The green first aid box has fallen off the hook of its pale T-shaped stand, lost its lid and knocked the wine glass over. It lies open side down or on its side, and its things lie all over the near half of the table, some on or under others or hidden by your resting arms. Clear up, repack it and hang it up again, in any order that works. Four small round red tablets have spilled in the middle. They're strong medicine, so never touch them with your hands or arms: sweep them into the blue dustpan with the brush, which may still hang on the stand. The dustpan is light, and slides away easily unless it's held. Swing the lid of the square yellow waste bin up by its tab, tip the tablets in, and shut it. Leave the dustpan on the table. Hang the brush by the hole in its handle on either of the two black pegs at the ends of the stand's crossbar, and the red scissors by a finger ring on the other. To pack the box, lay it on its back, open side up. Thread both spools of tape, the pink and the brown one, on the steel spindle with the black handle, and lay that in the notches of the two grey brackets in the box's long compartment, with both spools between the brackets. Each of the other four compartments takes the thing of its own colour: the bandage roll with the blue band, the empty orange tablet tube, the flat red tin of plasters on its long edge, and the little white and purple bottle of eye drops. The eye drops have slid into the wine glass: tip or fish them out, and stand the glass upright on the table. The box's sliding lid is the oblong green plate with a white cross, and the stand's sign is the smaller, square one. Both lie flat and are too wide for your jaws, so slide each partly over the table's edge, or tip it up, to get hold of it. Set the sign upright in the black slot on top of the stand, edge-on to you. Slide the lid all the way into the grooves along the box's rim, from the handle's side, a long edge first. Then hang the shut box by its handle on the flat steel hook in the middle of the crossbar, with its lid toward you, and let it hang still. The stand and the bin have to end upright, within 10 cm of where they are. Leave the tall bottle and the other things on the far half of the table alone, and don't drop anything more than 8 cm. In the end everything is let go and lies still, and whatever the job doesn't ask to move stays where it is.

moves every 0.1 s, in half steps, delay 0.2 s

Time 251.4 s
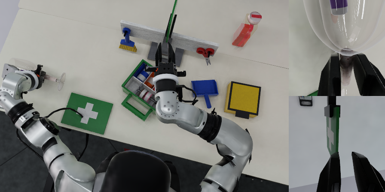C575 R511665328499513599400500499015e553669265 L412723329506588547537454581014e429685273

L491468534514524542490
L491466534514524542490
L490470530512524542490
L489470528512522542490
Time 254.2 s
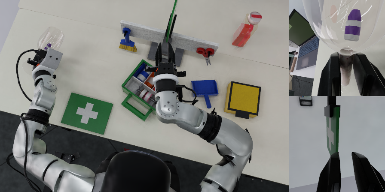C575 R511665328499513599400500499015e553669265 L412717346472543586569571486014e422684264

L504486505500532537490
L503488503500530537490
L502488501498530538490
L502490499498530536490
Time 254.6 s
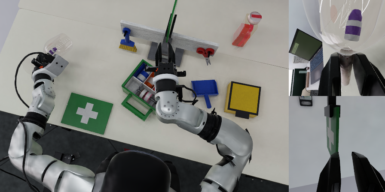C575 R511665328499513599400500499015e553669265 L413718345481541589549583473014e420682262

L502490499498530536490
L502490499498530536490
L502490499498528536490
L499492498496528537490
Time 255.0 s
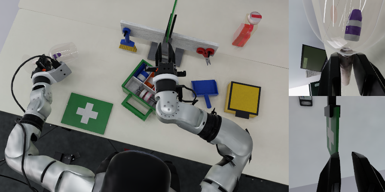C575 R511665328499513599400500499015e553669265 L415720344490541591525589462014e419680261

L499492496495526535490
L497492497497524532490
L496488499497520528490
L494488500497518526490
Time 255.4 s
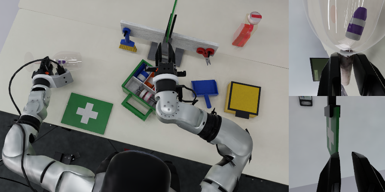C575 R511665328499513599400500499015e553669265 L418722342498544590501590456014e418678261

L492486502499516525490
L494484502501516525490
L497478505504512528490
L500472506507510533490
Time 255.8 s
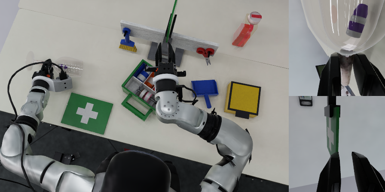C575 R511665328499513599400500499015e553669265 L419724340503548588484587453014e418677261

L504468505510504537490
L504464507513502540490
L504462507513498540490
L504462505513498538490
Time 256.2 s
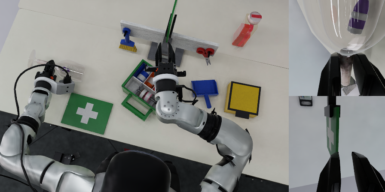C575 R511665328499513599400500499015e553669265 L421722339499547588465583456014e418675261

L505462503512496534490
L505464503511496530490
L505466503511496530490
L505466503509498531490
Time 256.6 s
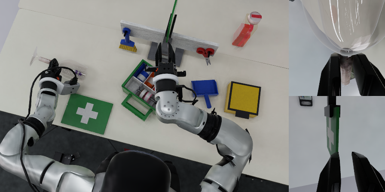C575 R511665328499513599400500499015e553669265 L423718339491540591450577461014e418675261

L507468502508498529490
L506468500510496528490
L508470500510496528490
L511470501510496528490
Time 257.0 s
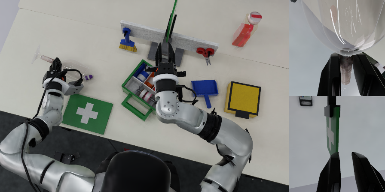C575 R511665328499513599400500499015e553669265 L426715339486536592438570464014e418675262

L513472501510498528490
L513472501510498528490
L512472499510498528490
L514474498510498528490
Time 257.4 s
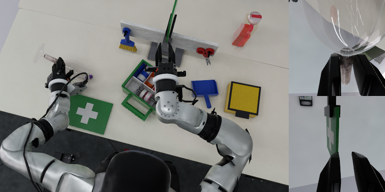C575 R511665328499513599400500499015e553669265 L429712338480529594427559466014e419676263

L506478500509498518490
L501484504507498510490
L486482508505498505490
L476478511
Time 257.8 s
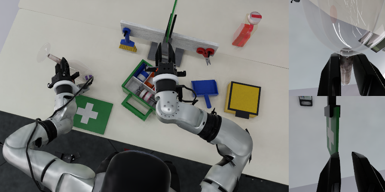C575 R511665328499513599400500499015e553669265 L431710337478524595421553468014e420677264

L468476511
L460472513504494501490
L464470514506496500490
L467468515506496500490
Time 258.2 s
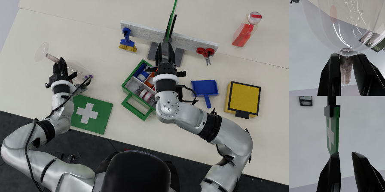C575 R511665328499513599400500499015e553669265 L428710337479526594421552468014e419675263

L473468514508496500490
L475468513508496500490
L475468513509496502490
L473468514509496502490
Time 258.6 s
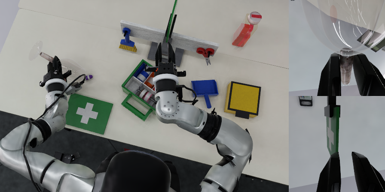C575 R511665328499513599400500499015e553669265 L425709338479526594421552467014e418673263

L475468513509496502490
L480470512507496502490
L487472512507496502490
L491474511509498502490
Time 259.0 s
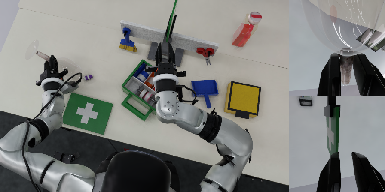C575 R511665328499513599400500499015e553669265 L422708339478526594421552467014e418672262

L489472511509496502490
L491472511509496502490
L490474509509496502490
L494478508506498500490
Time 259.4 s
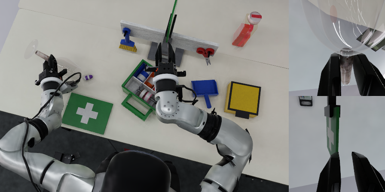C575 R511665328499513599400500499015e553669265 L422708339478526594421552467014e418672262

L495482505
L499490502
L501496502
hold
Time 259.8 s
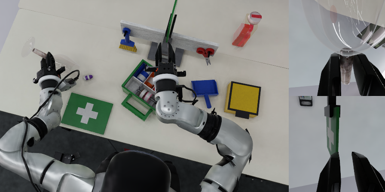C575 R511665328499513599400500499015e553669265 L421705340477523594421553468014e418672262

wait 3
L499504504501496487490
L499506511501494475490
L500508515502492464490
L500508516503490460490
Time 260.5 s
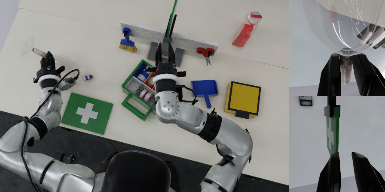C575 R511665328499513599400500499015e553669265 L421706341477524594425557467014e418672263

L500508516504490455490
L499508517504490455490
L499506517504492455490
L499510513504492455490
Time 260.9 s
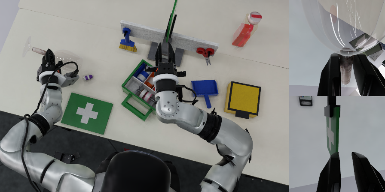C575 R511665328499513599400500499015e553669265 L421707344478528593444575464014e419674263

L499510513504492453490
L499510511506492453490
L499508511506492455490
L501508510506492455490
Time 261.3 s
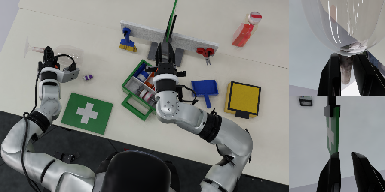C575 R511665328499513599400500499015e553669265 L420708346480532593468587464014e419676263

L501506510506492455490
L500506508508492454490
L502504506508492454490
L502504506508494454490
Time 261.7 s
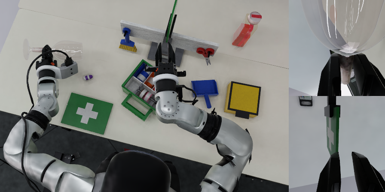C575 R511665328499513599400500499015e553669265 L420709348483533593494594465014e420679263

L502502506510494454490
L502504508510494454490
L504502505510494454490
L501502504510494454490
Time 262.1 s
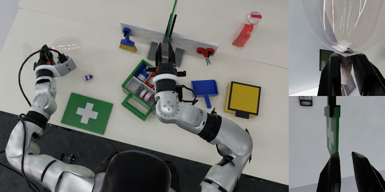C575 R511665328499513599400500499015e553669265 L419710348486533594520593470014e420681262

L501502502512494453490
L503500503512492455490
L502500501512492455490
L502500501512494455490
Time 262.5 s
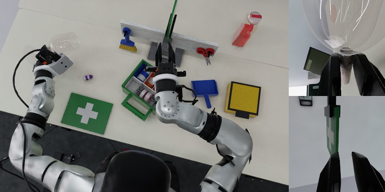C575 R511665328499513599400500499015e553669265 L418711349490531595545586477014e421684261

L500502500512494455490
L502500499514494454490
L501500498514492454490
L501500498514492454490
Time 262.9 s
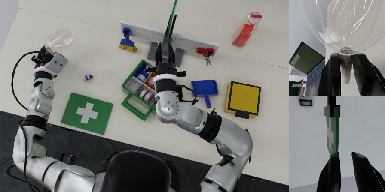C575 R511665328499513599400500499015e553669265 L418712349492527596567573485014e422688260

L501500498514492454490
L501502498514494454490
L503504495514494454490
L502504493515494456490
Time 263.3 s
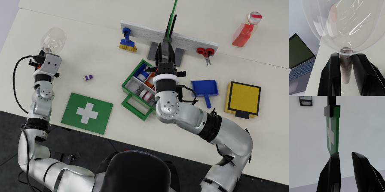C575 R511665328499513599400500499015e553669265 L417713348492522597584554495014e424692259

L502506493513494457490
L502506493513494459490
L505504495512494461490
L504502493513494465490
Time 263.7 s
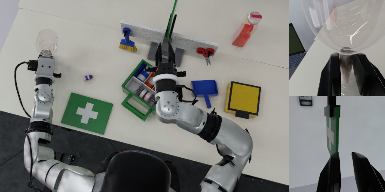C575 R511665328499513599400500499015e553669265 L416715347491517598595531503014e426695258

L505494495512494468490
L507490494510496470490
L509492495509498475490
L509500495509498475490
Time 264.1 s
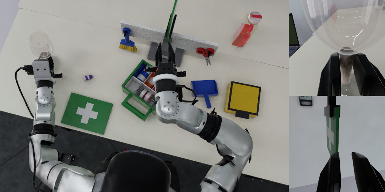C575 R511665328499513599400500499015e553669265 L415715346488513598599512510014e428698257

L510508497506500484490
L508510498504500493490
L510512499
L513508503
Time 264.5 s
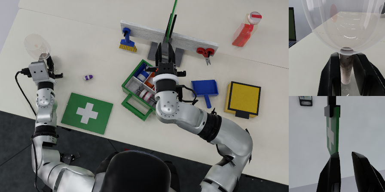C575 R511665328499513599400500499015e553669265 L415716345486512598599502514014e429699256

L513504503502506499520
L515500502502506499520
L517500501502506499516
L515500502
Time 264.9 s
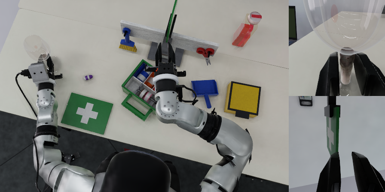C575 R511665328499513599400500499015e553669265 L414717345486511598599501514030e430700257

L515500502
L513500501
L511500501
L506500500
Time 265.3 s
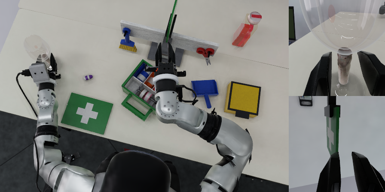C575 R511665328499513599400500499015e553669265 L415717345487511599599500513033e430700257

hold
hold
hold
hold
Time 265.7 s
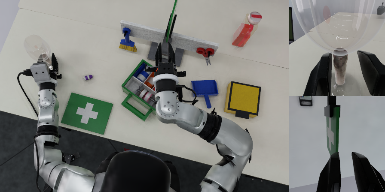C575 R511665328499513599400500499015e553669265 L416717345488510599599500512033e429700255

L500500471
L502498441
L537500438493492496512
L570502453489484489512
L606516462477478484508
L619532458467474484500
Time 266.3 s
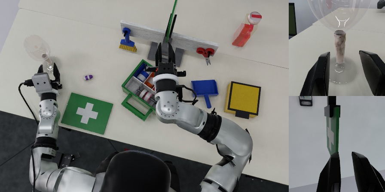C575 R511665328499513599400500499015e553669265 L421719336484515598599500516043e428702248

L621536452459474488500
L621536443456476491500
L604532442457484495500
L588530444462490498500
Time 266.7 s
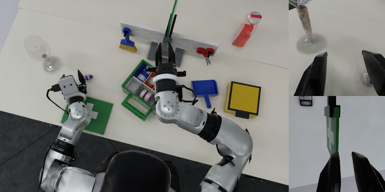C575 R511665328499513599400500499015e553669265 L441724328470536589594496533045e435706247

L550520465475496501500
L526510482488500501500
L507502494
L507500496
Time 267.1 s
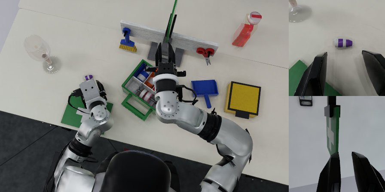C575 R511665328499513599400500499015e553669265 L451727322466549580592501538045e441709249

L508500498
L508502498
L506502498
hold
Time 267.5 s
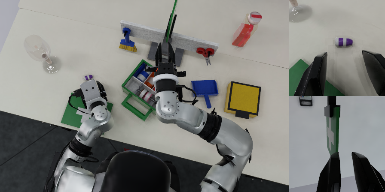C575 R511665328499513599400500499015e553669265 L451727322466550580593502538045e442710249

hold
hold
L494508514500502500500
L491516525500506500500
L484520531500506500500
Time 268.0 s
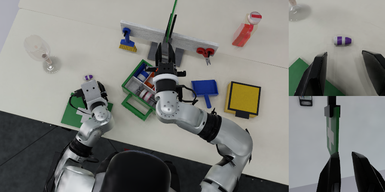C575 R511665328499513599400500499015e553669265 L452727322467550580593502537045e442709250

L483516530
L484512525
L485508521
L484506517
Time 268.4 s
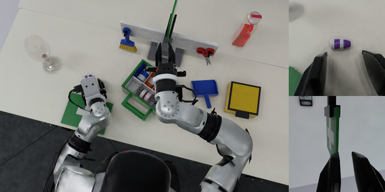C575 R511665328499513599400500499015e553669265 L451731326471551581594501534045e441709252

L484504517
L484504519
L486504518
L487500514
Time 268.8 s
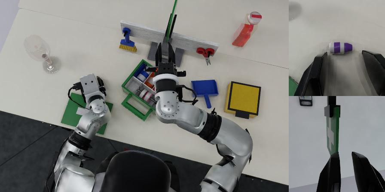C575 R511665328499513599400500499015e553669265 L450733329471551581594501534045e441709253

L488498508503500503460
L491496505503500503460
L491496505502500501469
L492498502501498502472
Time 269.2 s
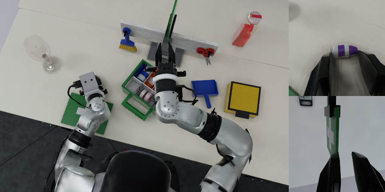C575 R511665328499513599400500499015e553669265 L450733330471551581594501533029e442708254

L492498502501498502472
L492498502501498502472
L494498502
L496498501
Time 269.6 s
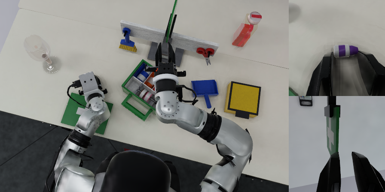C575 R511665328499513599400500499015e553669265 L449733330470551581594501534029e441708254

hold
hold
hold
R521506494493502521528 L509470504501508502490
R542510488488504541528 L517442508503518503490
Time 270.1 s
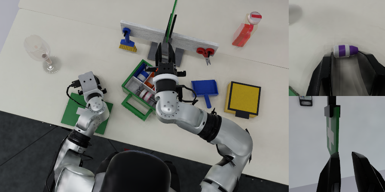C575 R511665328499513599400500499015e554669264 L449733330470550581594502534029e440708255

R561512481486506560540 L541426513504538505490
R562506478486506568540 L561432518505554509490
R564504476487508572529 L580436517504566513490
R565504473489508572511 L587442515504572515490
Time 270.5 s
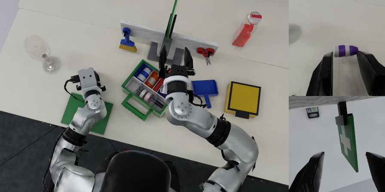C575 R522669325500522598404472506070e559673259 L453722333482546587598506517029e437704258

R565504472491510571500 L594456509500574521490
R566504469493512571500 L593466505498572523490
R566504467493514572500 L591480498495568528490
R567506465493516572500 L587488492494566531490
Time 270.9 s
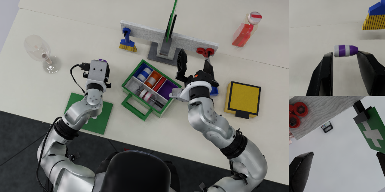C575 R534672321497529596425437517080e565679249 L468711337515543589595518475029e432697265

R567504465495518572500 L582494490493564535490
R566506463497518569500 L577500487492562538490
R563504464499520563500 L572508482490562540490
R559502465500520558500 L568512477489560543490
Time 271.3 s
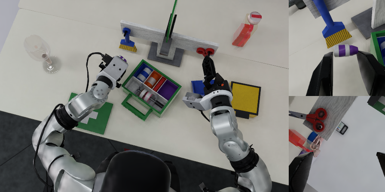C575 R547675315496533594460413529080e568684239 L484708335541550576572533439029e433687274

R548500470499518550500 L563512474488558545490
R540504472500514544500 L562512470488556545490
R522502483499508527500 L557514465488554547490
R508500492499502513500 L558514461488554547490
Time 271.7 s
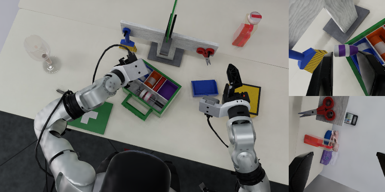C575 R556677309497533594493406533080e568688232 L498707331552565555534543417029e438678282

L552514463489552551490
R496502499 L548514464490550553490
R496504499 L542518465492548554490
R496504499 L536522467494544554490
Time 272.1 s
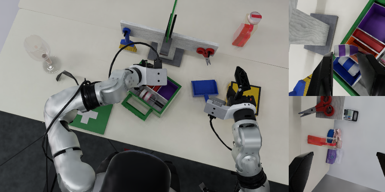C575 R558676308497533595499405533080e568689230 L509708322547582533490542410029e449669288

R496504499 L530522473497540551490
R498504499 L525518478498534546490
R498504499 L519512486501528541490
L518508489502524537490
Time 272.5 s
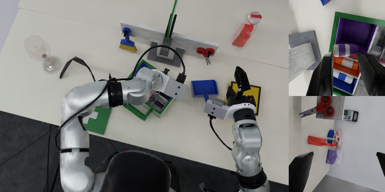C575 R558676308497533594499406533080e568689230 L516713315526595519454530416029e463662290

L510502499504512522490
L504496507502502508490
L499490511
L502490508
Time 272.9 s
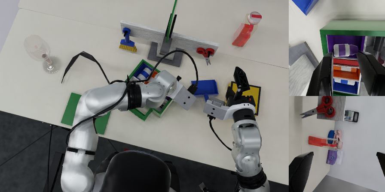C575 R557677308496533594499406533080e568689230 L517715313513598517440521423029e471661289

L504490507
L504490507
L504490507
L505494503
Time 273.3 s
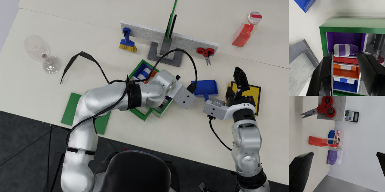C575 R557677308496533594499406533080e568689230 L517715313513598517441522422029e471661289

L504496501
hold
hold
hold
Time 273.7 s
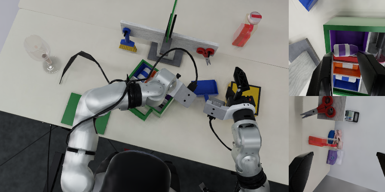C575 R557677308496533594499406533080e568689230 L518714314513597518442522422029e471660289

hold
L498516501502502506490
L494528502503502510490
L493528504505502509490
L491528507
L493528504
